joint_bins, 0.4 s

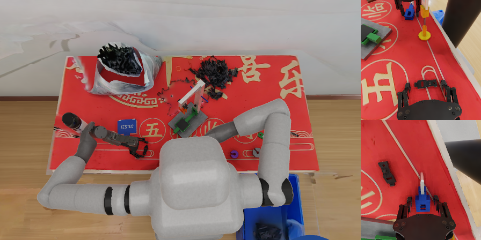R joints 76 21 -119 -114 -53 -42 55, 197 -50 13, -1 -1 -100, -87 49 1, 51. L joints -14 65 47 -87 -20 -21 -70, 244 224 15, -22 -74 -64, -96 28 1, 71. Camera 0 44 1200, 32 -1 -95, -5 -100 0

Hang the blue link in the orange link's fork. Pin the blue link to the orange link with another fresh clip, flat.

128 128 128 128 128 128 128 183 121 130 138 128 125 127 132 252
